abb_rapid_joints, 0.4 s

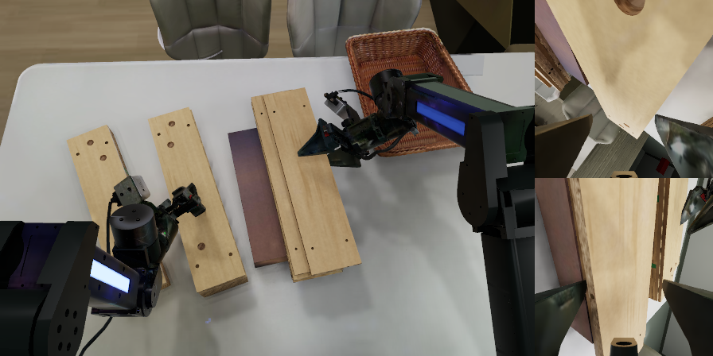R joints -6 156 114 -48 -54 -4, 482 -145 111, 4 81 -59, 1 59 81, 75. L joints -15 142 52 57 8 -39, 466 122 95, 76 -31 -56, -9 81 -58, 66. Camera 173 13 800, 38 -8 -92, -21 -98 0
T_ROB_R: MoveAbsJ [-6.2,156.1,113.5,-48.4,-53.7,-3.6], vmax, fine, tool0;
T_ROB_R: g_MoveTo 74.6;
T_ROB_L: MoveAbsJ [-15.4,141.6,52.0,56.6,8.1,-38.9], vmax, fine, tool0;
T_ROB_L: g_MoveTo 65.9;

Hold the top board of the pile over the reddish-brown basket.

T_ROB_R: MoveAbsJ [-6.3,155.8,113.5,-48.8,-54.9,-3.4], vmax, fine, tool0;
T_ROB_R: g_MoveTo 75.5;
T_ROB_L: MoveAbsJ [-15.7,141.3,52.2,54.2,7.9,-39.6], vmax, fine, tool0;
T_ROB_L: g_MoveTo 66.1;
